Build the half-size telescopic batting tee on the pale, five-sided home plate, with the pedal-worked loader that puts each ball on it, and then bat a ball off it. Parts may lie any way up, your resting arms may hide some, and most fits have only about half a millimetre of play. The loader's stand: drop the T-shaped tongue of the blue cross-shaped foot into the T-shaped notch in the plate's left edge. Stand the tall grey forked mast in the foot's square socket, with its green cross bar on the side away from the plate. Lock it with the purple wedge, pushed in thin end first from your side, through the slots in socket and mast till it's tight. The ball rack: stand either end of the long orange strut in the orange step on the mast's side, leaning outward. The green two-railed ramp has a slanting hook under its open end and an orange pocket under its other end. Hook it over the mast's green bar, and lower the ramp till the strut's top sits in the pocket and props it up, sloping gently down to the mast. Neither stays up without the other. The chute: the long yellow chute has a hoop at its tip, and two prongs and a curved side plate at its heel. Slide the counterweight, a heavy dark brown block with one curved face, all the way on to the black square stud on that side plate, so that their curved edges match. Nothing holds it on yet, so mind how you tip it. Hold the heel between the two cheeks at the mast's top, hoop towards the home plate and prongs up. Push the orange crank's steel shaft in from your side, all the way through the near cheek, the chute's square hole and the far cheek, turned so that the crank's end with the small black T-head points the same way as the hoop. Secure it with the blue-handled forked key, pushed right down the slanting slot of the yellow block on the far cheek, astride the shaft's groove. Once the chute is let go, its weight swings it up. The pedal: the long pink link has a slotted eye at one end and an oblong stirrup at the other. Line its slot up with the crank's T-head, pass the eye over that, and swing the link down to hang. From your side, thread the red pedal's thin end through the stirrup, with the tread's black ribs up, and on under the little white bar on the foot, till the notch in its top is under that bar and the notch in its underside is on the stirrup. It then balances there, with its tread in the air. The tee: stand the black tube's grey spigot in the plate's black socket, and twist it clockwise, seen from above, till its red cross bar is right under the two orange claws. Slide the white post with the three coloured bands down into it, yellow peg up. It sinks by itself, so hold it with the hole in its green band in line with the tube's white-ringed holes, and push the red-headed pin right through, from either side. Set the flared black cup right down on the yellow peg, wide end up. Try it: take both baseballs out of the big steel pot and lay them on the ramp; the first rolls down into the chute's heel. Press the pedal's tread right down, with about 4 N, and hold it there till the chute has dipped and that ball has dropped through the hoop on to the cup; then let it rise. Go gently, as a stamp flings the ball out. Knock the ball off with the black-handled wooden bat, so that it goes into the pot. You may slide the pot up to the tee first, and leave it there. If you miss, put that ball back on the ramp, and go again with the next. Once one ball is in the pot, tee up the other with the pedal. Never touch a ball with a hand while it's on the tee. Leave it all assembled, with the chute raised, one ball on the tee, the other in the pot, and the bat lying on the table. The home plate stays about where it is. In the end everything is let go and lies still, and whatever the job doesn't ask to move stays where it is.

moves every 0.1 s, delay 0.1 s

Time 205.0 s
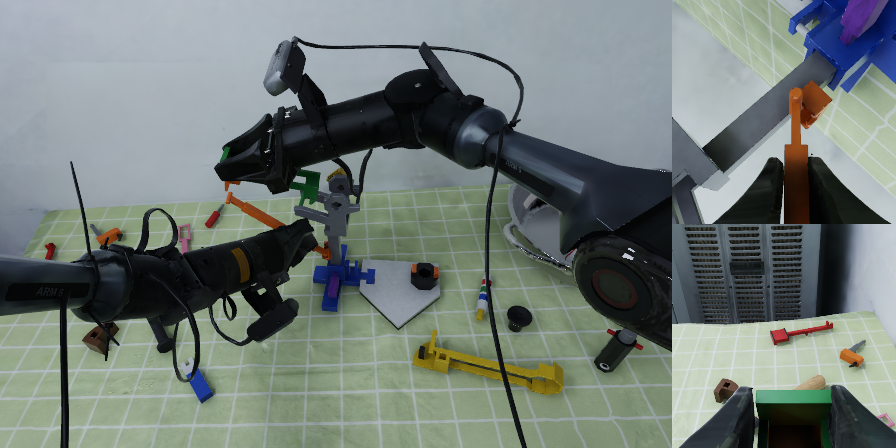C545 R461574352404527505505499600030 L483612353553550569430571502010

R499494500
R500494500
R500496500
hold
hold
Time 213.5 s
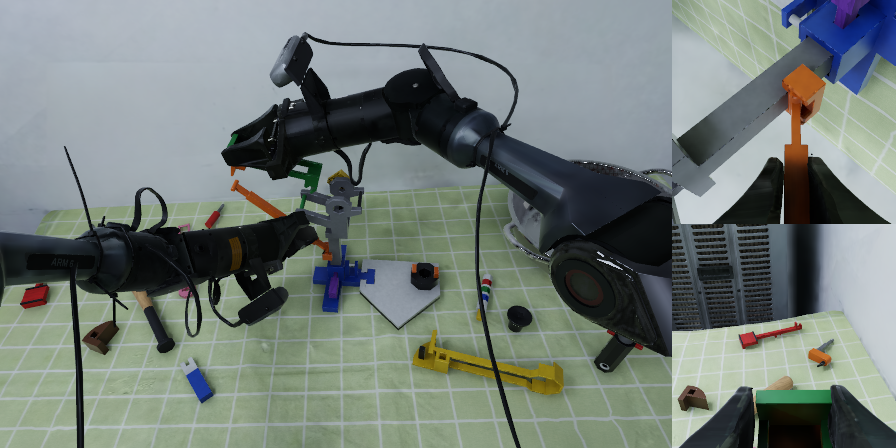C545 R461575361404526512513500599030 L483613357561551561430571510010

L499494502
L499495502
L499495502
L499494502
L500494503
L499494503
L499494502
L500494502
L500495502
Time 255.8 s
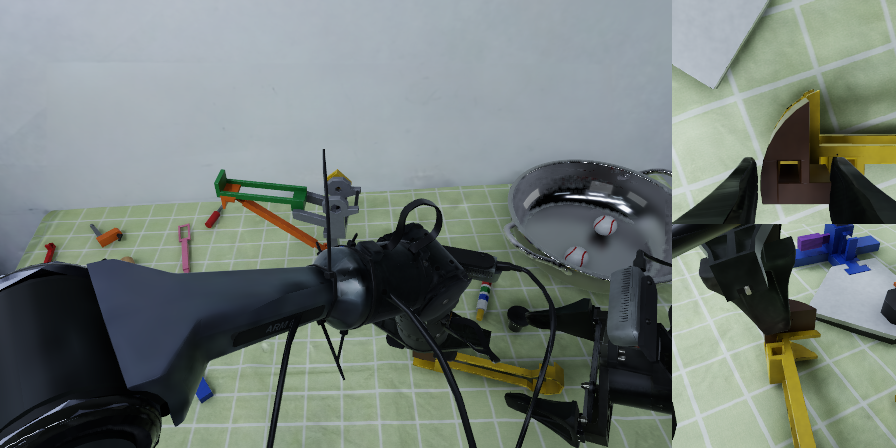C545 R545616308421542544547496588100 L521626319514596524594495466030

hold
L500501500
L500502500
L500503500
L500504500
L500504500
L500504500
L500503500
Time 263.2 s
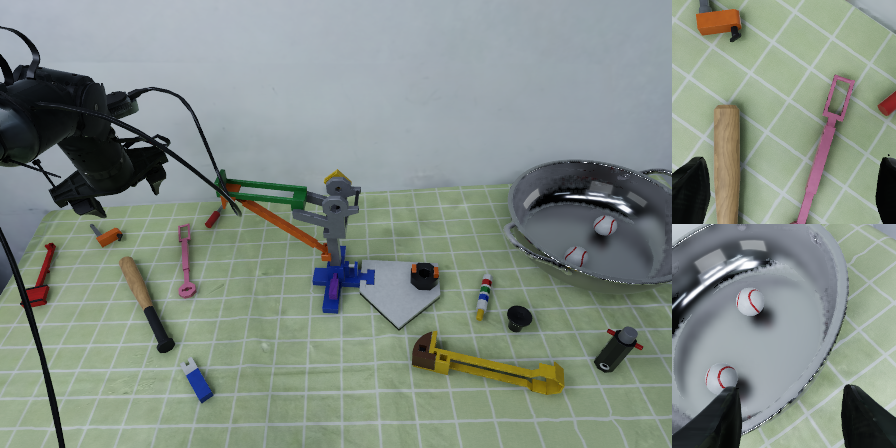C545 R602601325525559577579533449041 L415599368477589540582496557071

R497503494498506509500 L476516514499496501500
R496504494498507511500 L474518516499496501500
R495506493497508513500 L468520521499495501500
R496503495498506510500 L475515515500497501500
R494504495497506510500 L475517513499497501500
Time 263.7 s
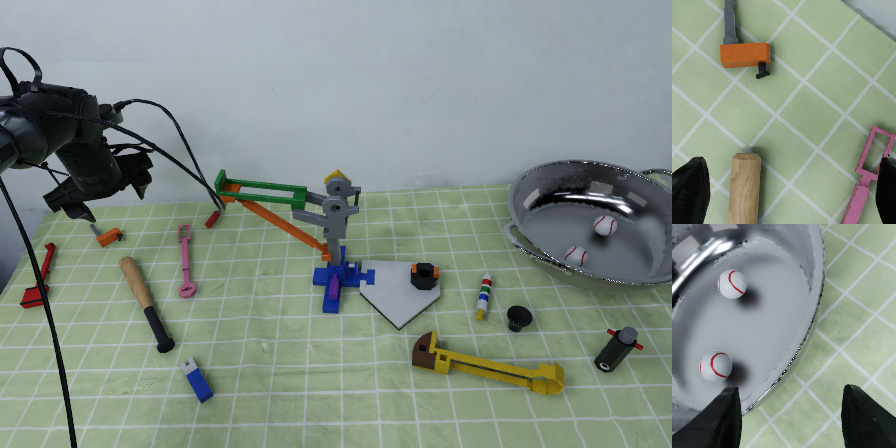C545 R602604322524566572568541440041 L404608374474590536577498563071

R493506494496506510500 L474519513499497502500
R491508493495507512500 L469523516499496502500
R493506494496505510500 L476518511499497501500
R490509493495506512500 L479516509499498501500
R486513491494507516500 L480515508500498501500
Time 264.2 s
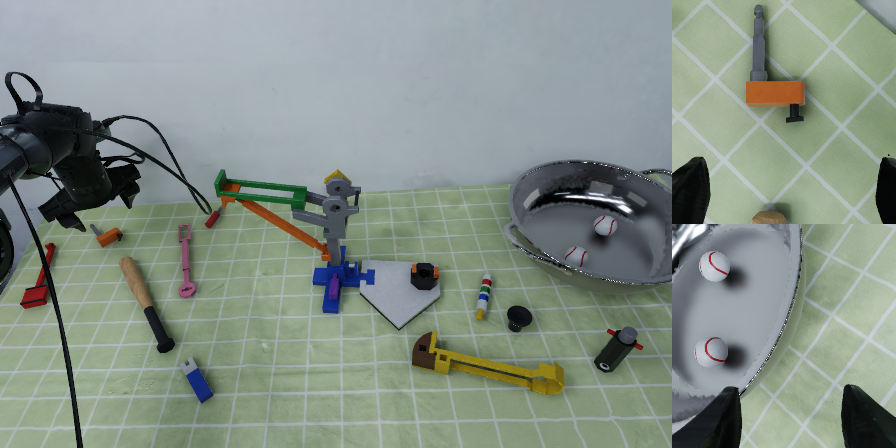C545 R600607320521571567557546433041 L395616378471590532574500567071

R481516489492509520500 L485510507
R478517489490509522500 L491505504
R476517489490509522500 L496500504
R473516490490509523500 L498497504
R471515490490509523500 L498497504
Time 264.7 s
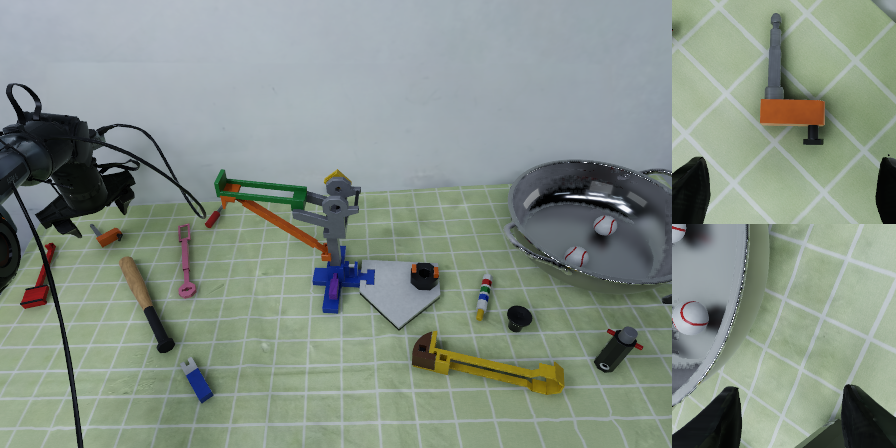C545 R593613316508582557533551421041 L390620379470591530572500570071

R469514490489509523500 L498498504
R468512490489508523500 L498499503
R467510490489508523500
R465508491489507523500
R464507492488507524500
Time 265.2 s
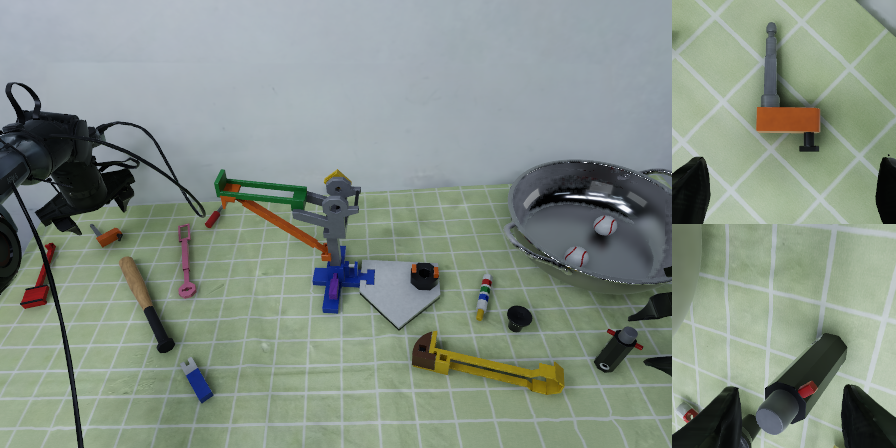C545 R582618313489589545507546411041 L390620380470590532573500569071

R463505492488507524500
R462504491488506524500
R459505487486505525500
R458505485484505526500
R459503487484505525500
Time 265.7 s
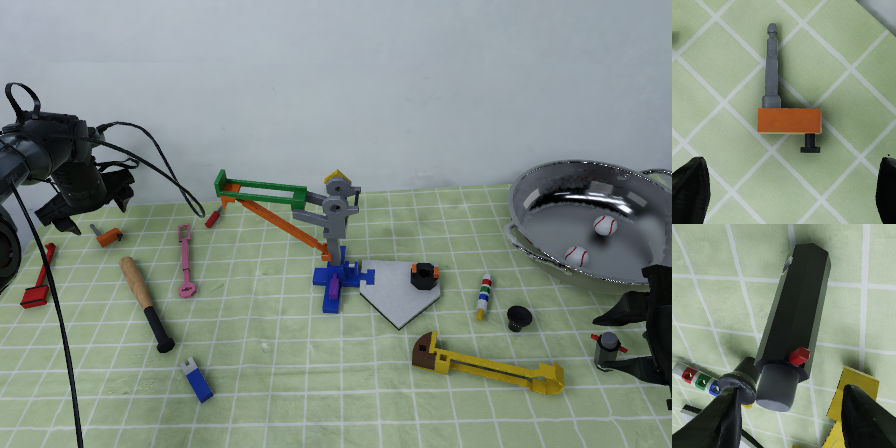C545 R571620312468587536485533407041 L390620380470590531573500569071

R464498491487505522500
R472496495491503517500
R476494497493503515500
R478494498493502514500
R479493498493502513500
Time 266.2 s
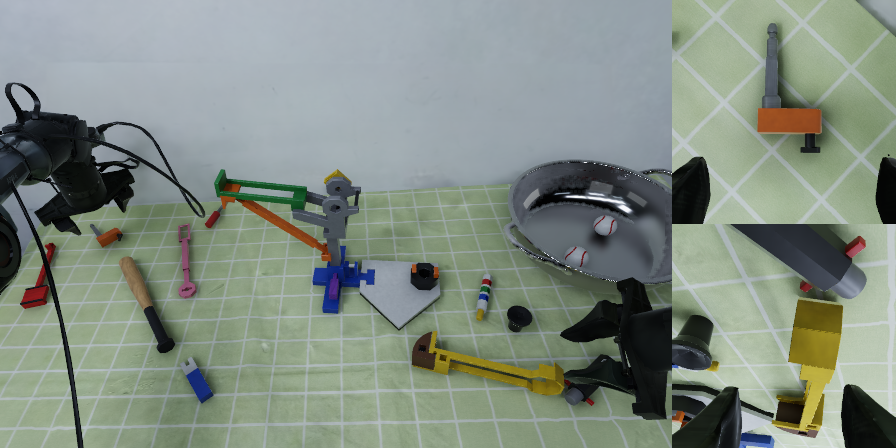C545 R561621309450582527472514405041 L390620380470590531573500569071

R481493497494501512500
R483494497495501510500
R484494497496501510500
R484494498495501510500
R484493498495501510500
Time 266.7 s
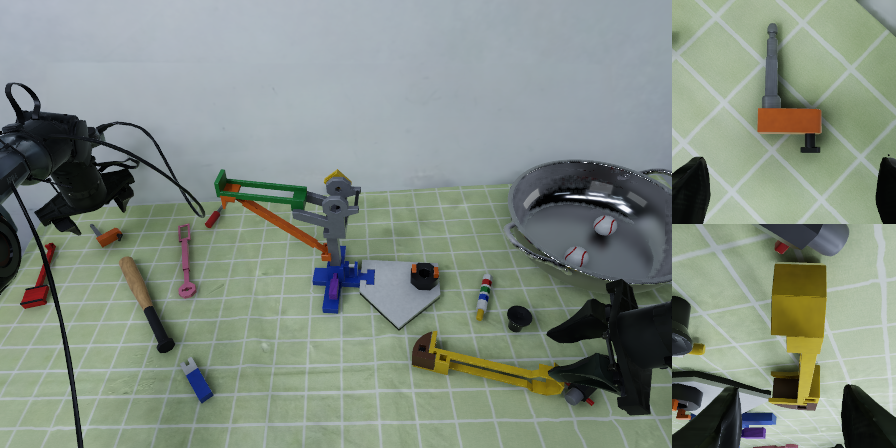C545 R556620309442578524468505405041 L390620380470590531573500569071

R487494498496500508500
R490494498498500506500
R492495497499499505500
R492495497499499504500
R492496497499498504500
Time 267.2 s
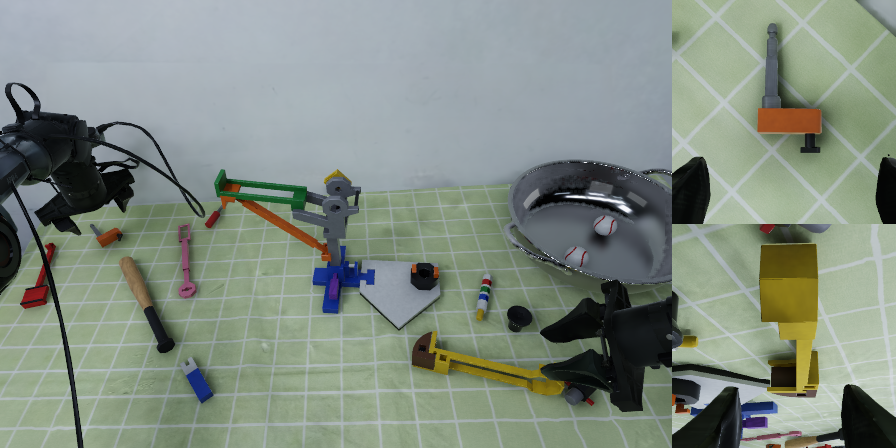C545 R554619310439576523466501406041 L390620380470590531573500569071

R492496496499498504500
R494496497499499503500
R496498498
R498499499
hold
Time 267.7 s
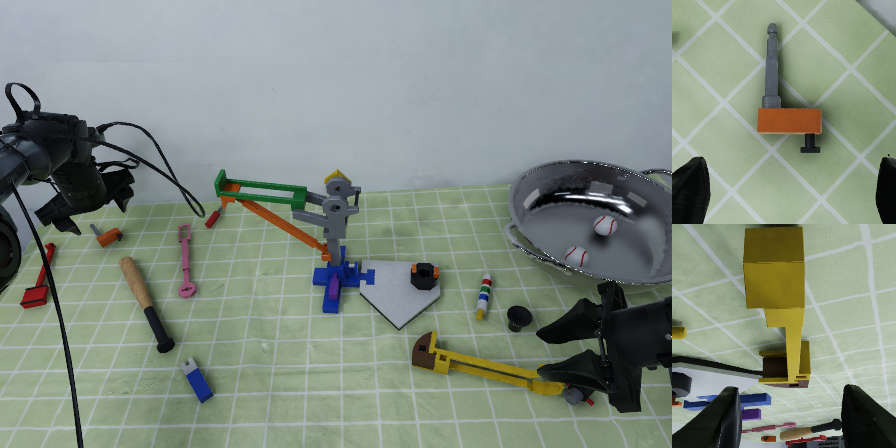C545 R553618309436574522467499406041 L390620380470590531573500569071

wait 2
L499506501500500500492
L498511503500500500492
L496520505
L495525505
L495524505
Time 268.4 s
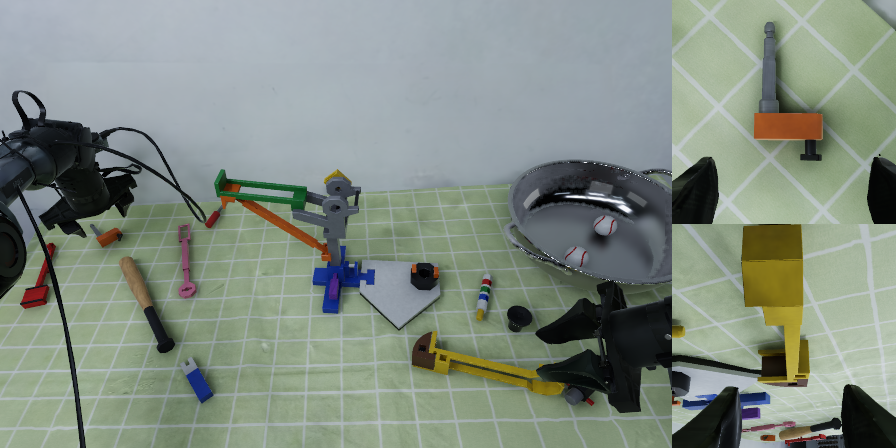C545 R552618309436574521467499406041 L389623381470590532573500568064

L496515503
L497511503
L497509504
L497510504
L497510503
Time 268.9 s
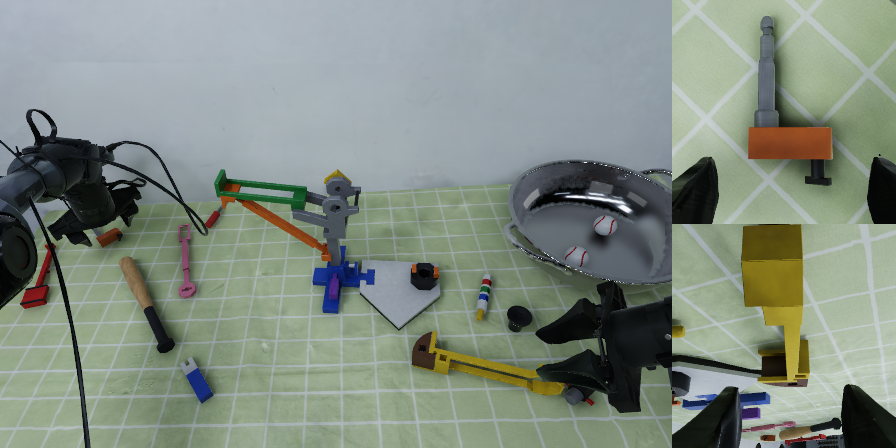C545 R552618309436574521467498406041 L387631383470590531573501568064

L497508503
L498505502
L498505502
L498505503
L498505502
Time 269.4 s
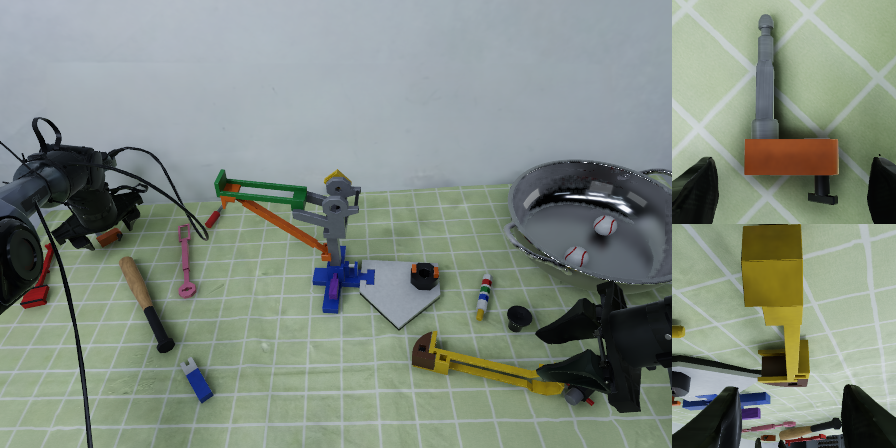C545 R552618309436574521467498406041 L386634384470590531573501568064

L499503501
hold
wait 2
L500501500
L500502500
L500503500
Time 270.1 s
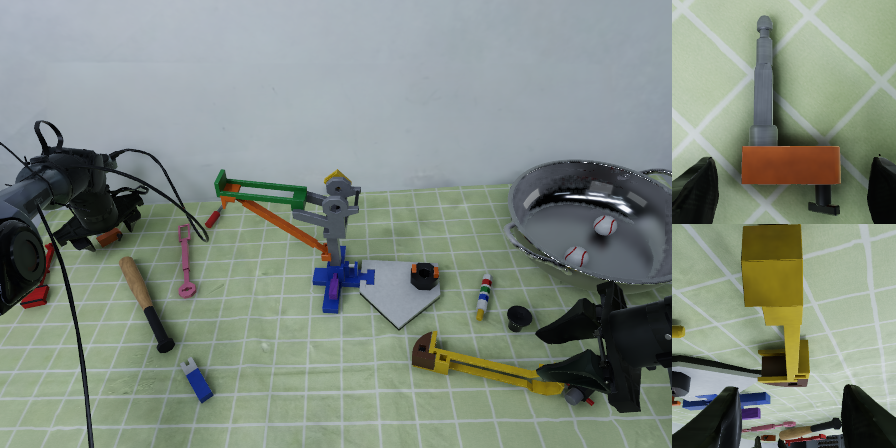C545 R552618309436574521467498406041 L386635384470590532573501568064

L500504500
L500504499
L500504499
L500504499
L500504499
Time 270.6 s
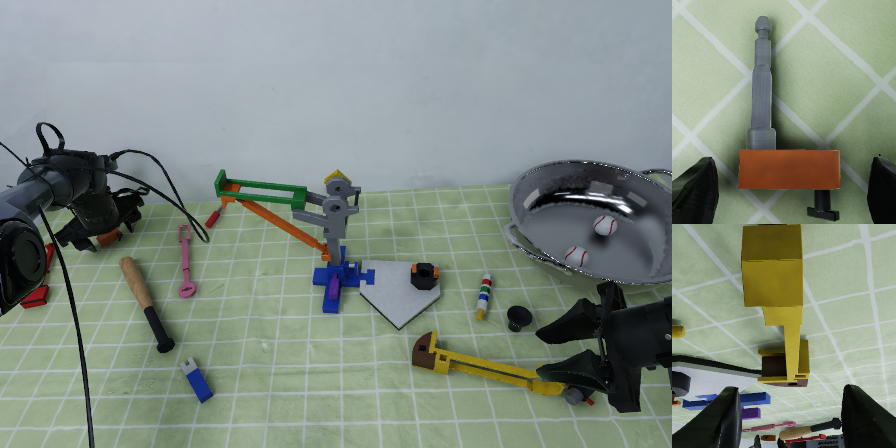C545 R552618309436574521467498406041 L386636384470590532573500568064

L501505498
L501506498
L501506498
L501507497
L501507497
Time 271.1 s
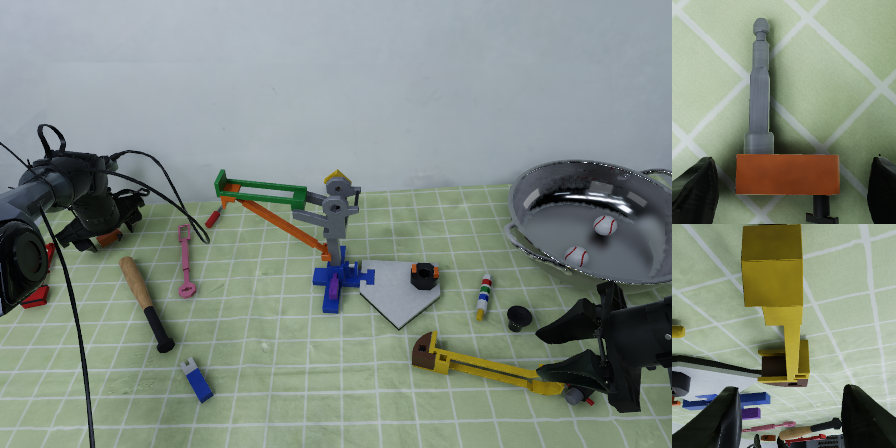C545 R552618309436574521467498406041 L386637385470590533573500568064

L501507497
L501507497
L501507496
L501506496
L501506497
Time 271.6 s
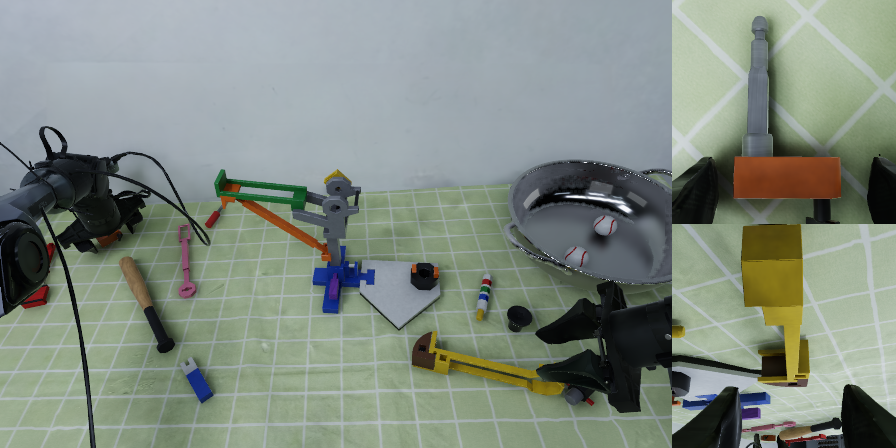C545 R552618309436574521467498406041 L386637385470589533573500568064

L501506496
L502506496
L500500500500500500500
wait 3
L501497498499500499500
L501494496498500499500
L501495496
L501495496
L501495498
L501495499
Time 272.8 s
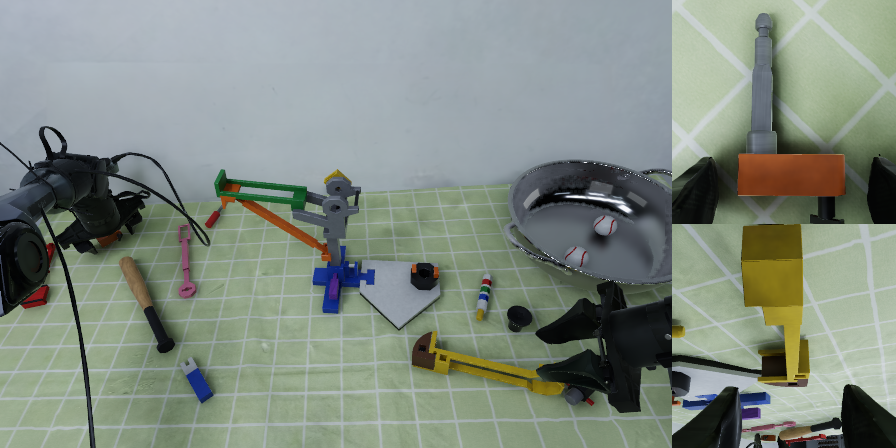C545 R552618309436574521467498406041 L386637385469590532573500568064

L501495499
L501495499
L501495500
L500495501
L500495502
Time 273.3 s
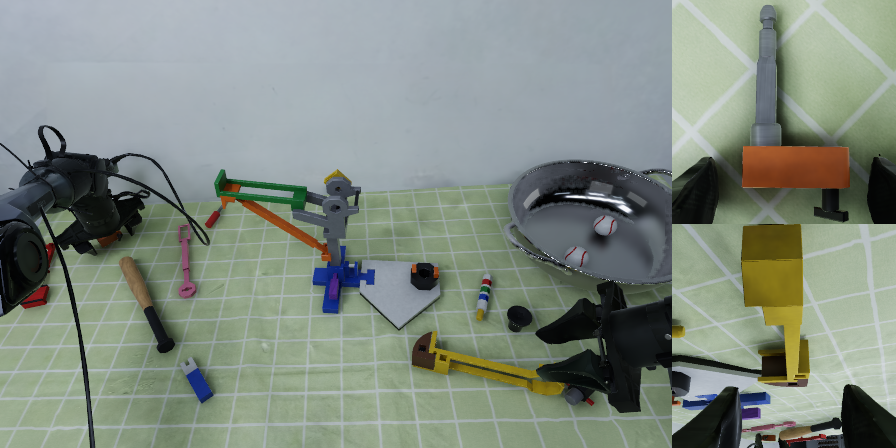C545 R552618309436574521467498406041 L386637384470590530573501569064

L500496502
L500497501
hold
hold
hold
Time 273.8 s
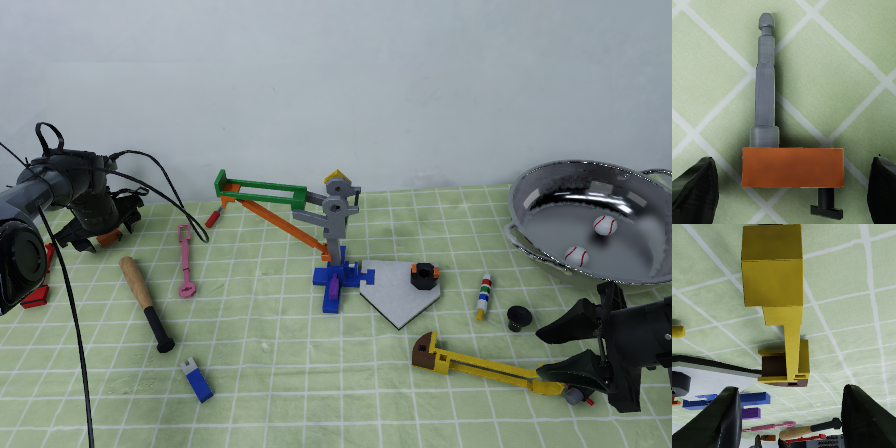C545 R552618309436574521467498406041 L386636384470590531573501569064

hold
L500501500500500500460
L500501500500500500460
L500501500500500500460
L500501500500500500460
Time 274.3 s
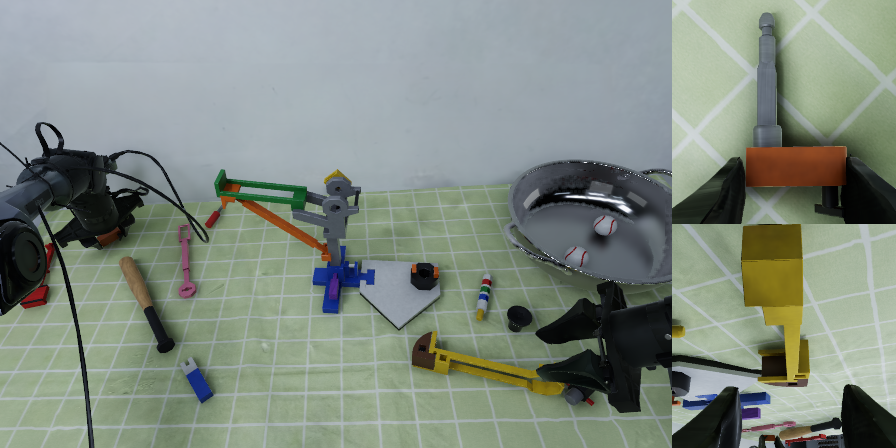C545 R552618309436574521467498406041 L386636384470590531573501569041

L500501500500500500460
L500501500500500500460
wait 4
R496506501500499500490
R493512502500499500490
R489520504499500500495
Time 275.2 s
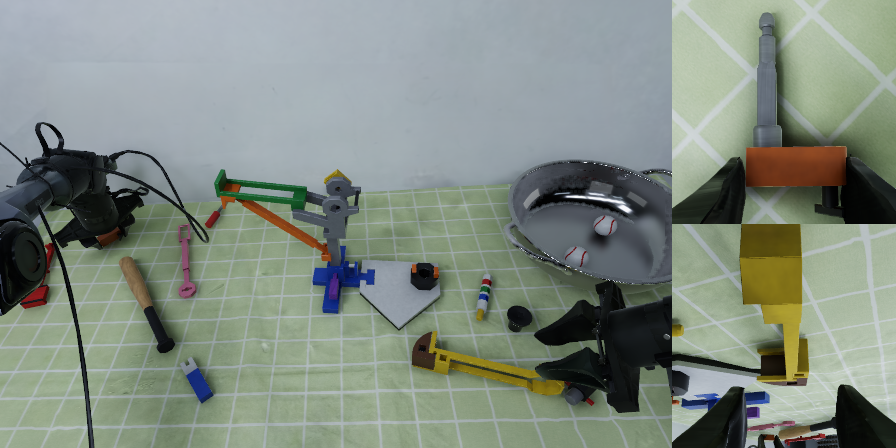C545 R552618309436574521467498406034 L386636384470590531573500569041

R488524505
R489523504
R492519503
R493516503
R494514503
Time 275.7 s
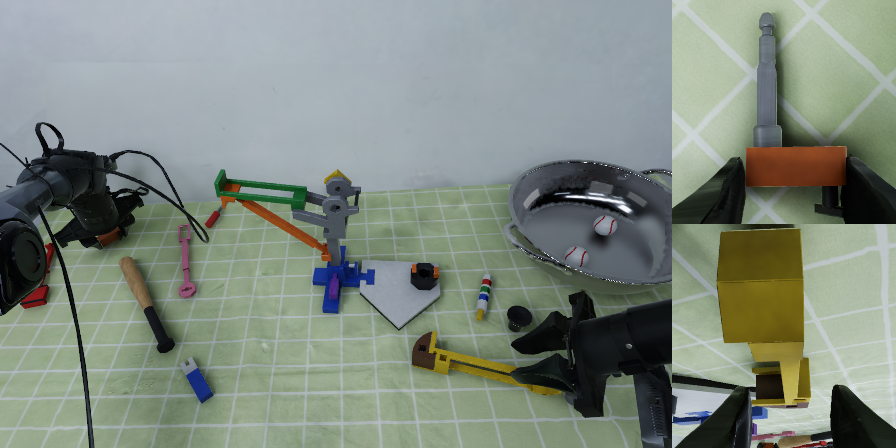C545 R547625310435573521467498406032 L386636384470590531573500568041

R495513502
R496512501
R496512501
R497510500
R497510500
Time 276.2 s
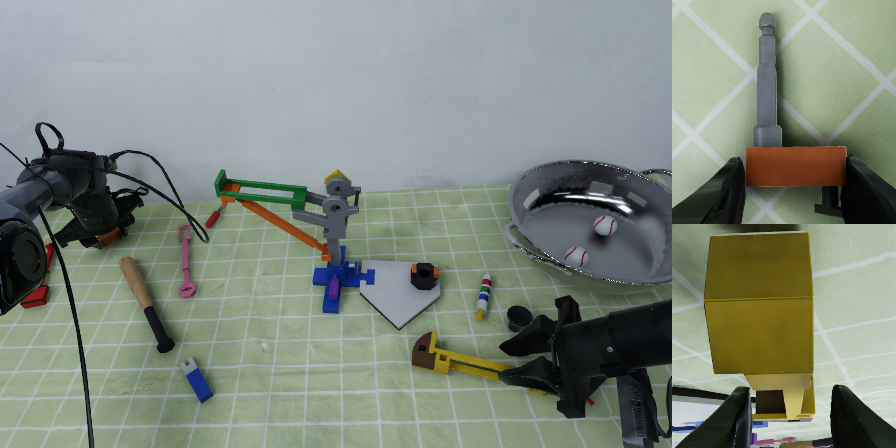C545 R544628312435573521467498406032 L386636384470590531573500568041

R497510500
R499509500
R500507499
R501506498
R501505498
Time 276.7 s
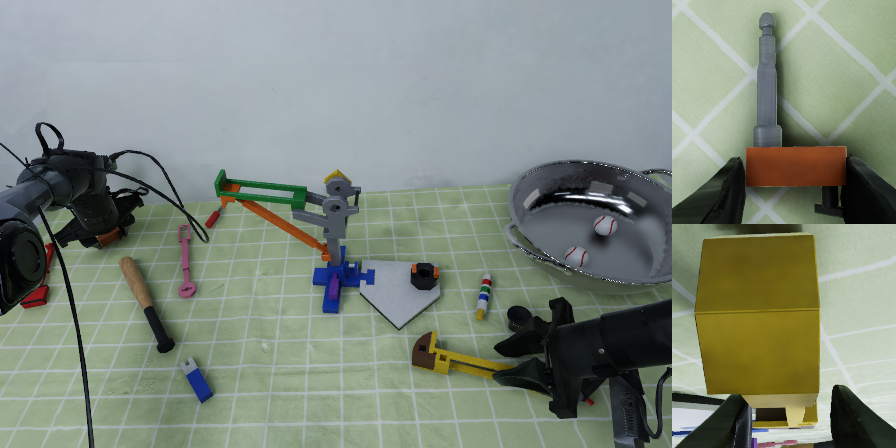C545 R543630312435573521466498406032 L386636384470590531573500568041

R501505498
R501505498
R501505499
R500503499
hold
hold
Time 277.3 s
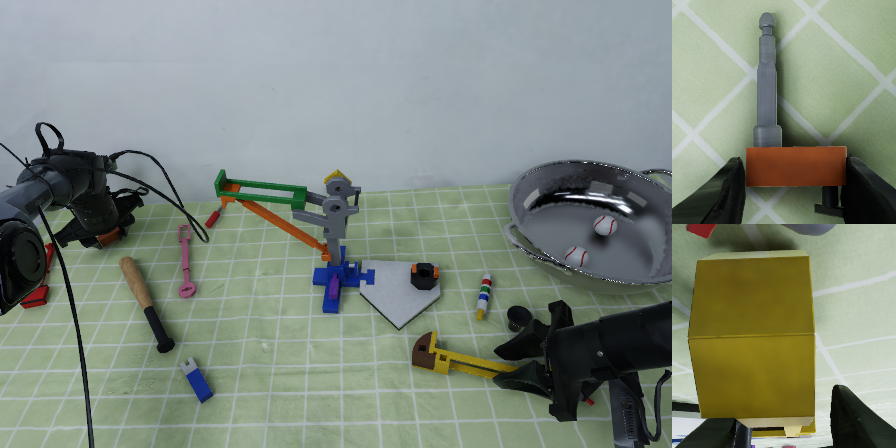C545 R543631312436574521467497406032 L386636384470590531573500568041

hold
hold
R500500500499499500469
R500500500499499500469
R500500501500499500484
R500499501500500500493
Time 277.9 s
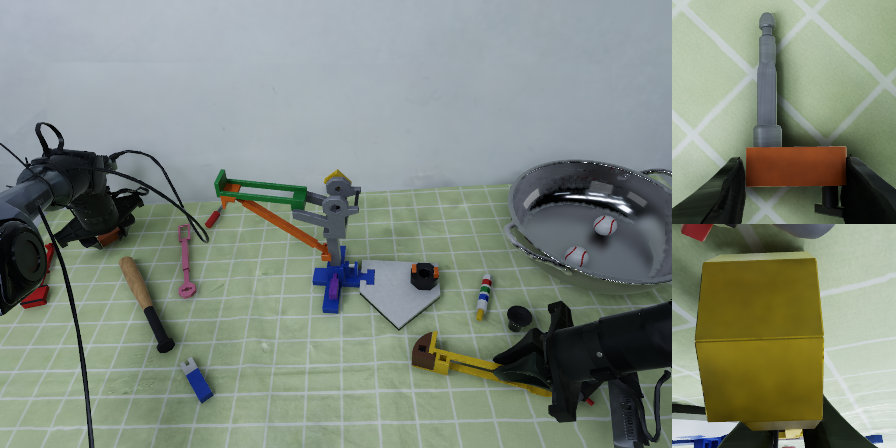C545 R543631311436574520467497406009 L386636384470590531573500568041

R500499501500499500493
R500499501500499500493
hold
hold
hold
hold
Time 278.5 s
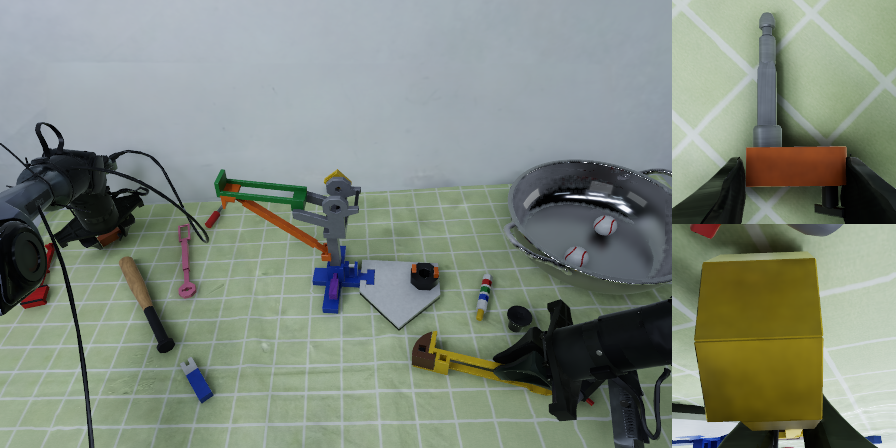C545 R543631312436574520467497405009 L386636384470590531573500568041

R500493500
R500487500
R500477500501499499493 L500493500
R500467501 L500487500
R503468505506497495493 L500474500
R506474508510496490493 L501461500502500501490
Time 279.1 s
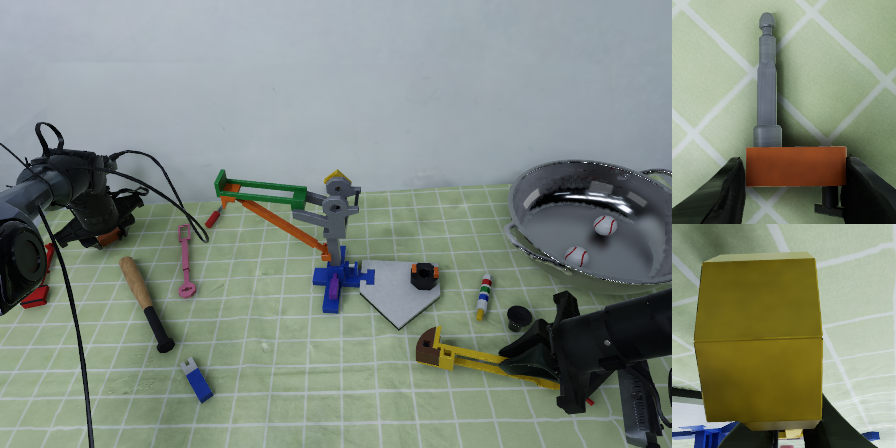C545 R545626312438576519468498405009 L386636384470590531573501568041

R509481513513496486493 L505450504507503505490
R512485517515497485493 L509445508512505508490
R511487518513498488493 L510456508511505508490
R511485520514499488493 L515459510513507508490
R510483522515499488493 L519459510514508508490
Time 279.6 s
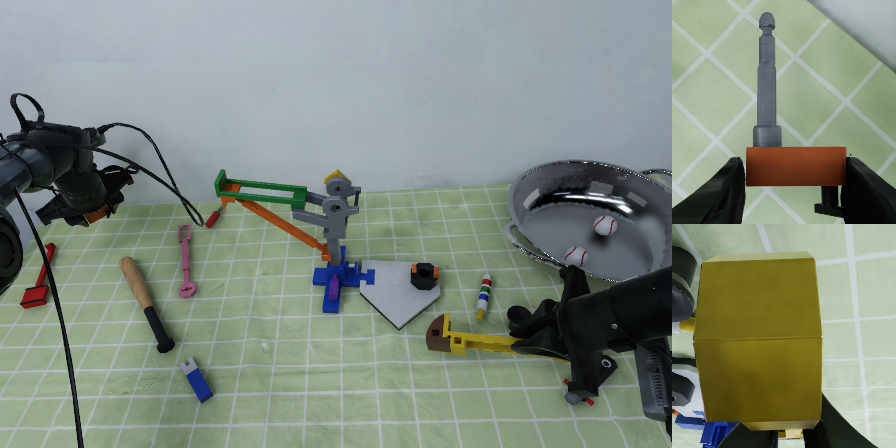C545 R548621315450583526476515404009 L387620384466586539575499566041

R510482522515499489493 L519458510514508507490
R510480524516499489493 L522455511516509507490
R509477525518499489493 L525454509516510506490
R508477526518499490493 L525456508516510506490
R507474527519499490493 L528456506516511505490
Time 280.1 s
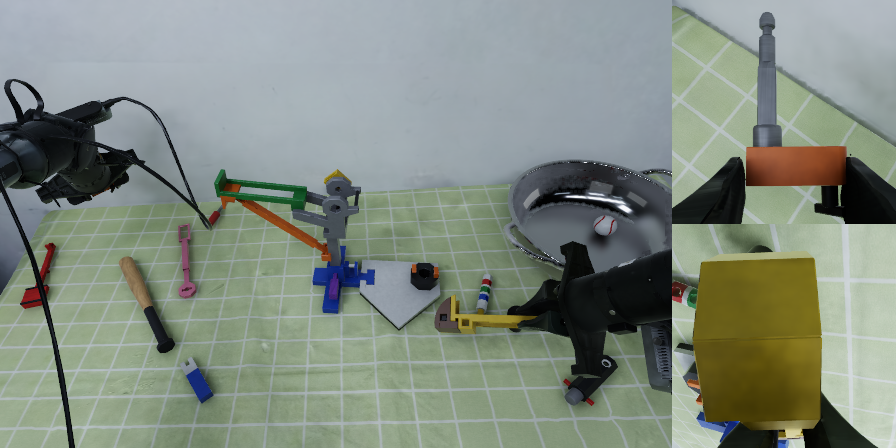C545 R551617321462585537484533407009 L394607387465574557583495556041

R506471528519499491493 L531456505516512504490
R505470528519499491493 L531459504515512504490
R504464532522499491493 L538456501517514503490
R502459535525498490493 L545453498518517502490
R499456535526498491493 L548456495517518501490
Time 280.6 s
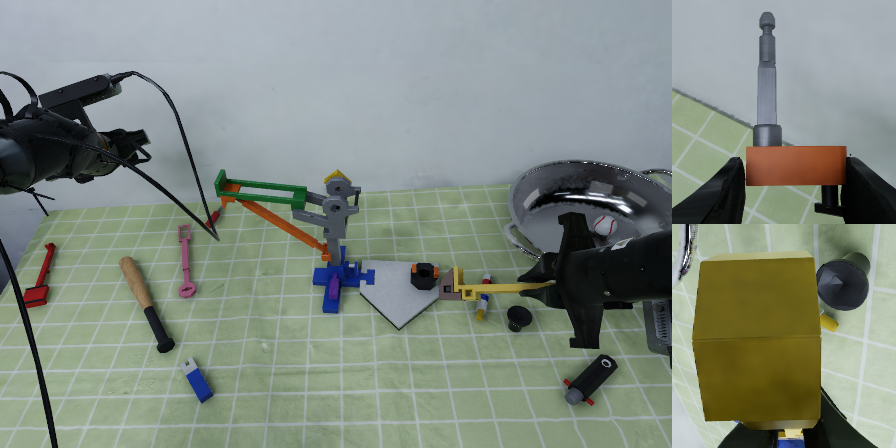C545 R552610330471581551493552415009 L406593387473560575591489541041

R496455534525497492493 L547460494516517501490
R495458530523497494493 L542467493514515501490
R492457528522497495493 L542472491512515500490
R490455527523496496493 L543474488512516499490
R488455526523496497493 L543476487511516498490
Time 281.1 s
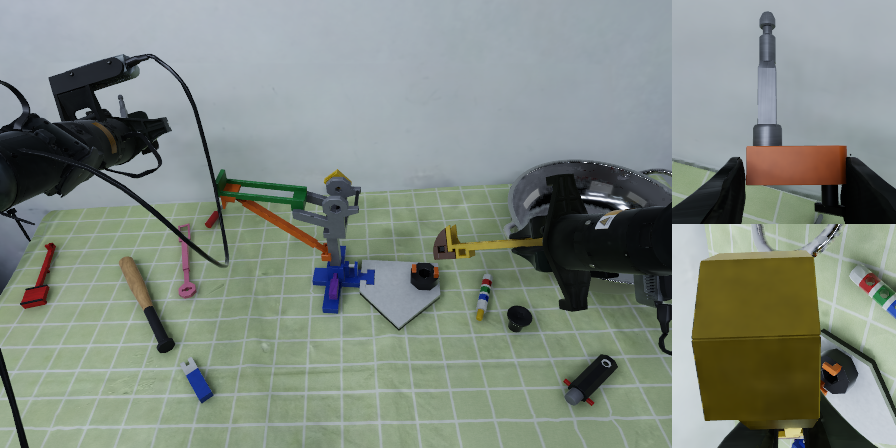C545 R550600339475570567505570429009 L422581383491545589597484518041

R485454525523495498493 L544478485510517498490
R482454524523494498493 L545481483509517498490
R481455523523494498493 L545483482509517497490
R478456522523493498493 L545486480508517496490
R475458520522492498493 L545488478507518496490
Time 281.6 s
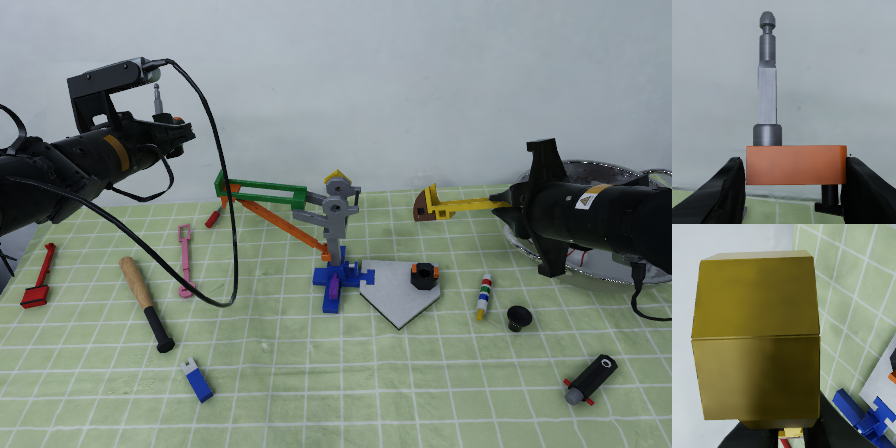C545 R543589346472555578513583446009 L438577376512535593598479495041

R473458518522491499493 L545490477506518496490
R470460515521490500493 L545492474505518496490
R467461513520490502493 L544495473504518495490
R464461511520489503493 L543496472503518495490
R474466508516492503493 L531495480502513496490
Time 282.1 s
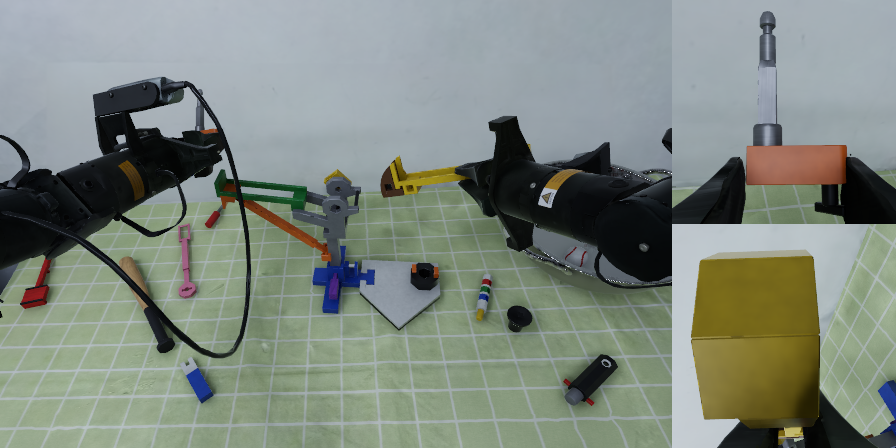C545 R532582351463542583523591465009 L453576367535529589593474472041

R472468506515491504493 L530497479502512496490
R467469504515489504493 L532499475501513495490
R460468502517487504493 L537502470501516494490
R469470501514490505493 L528499477501513496490
R473473500513491505493 L527500476500513495490
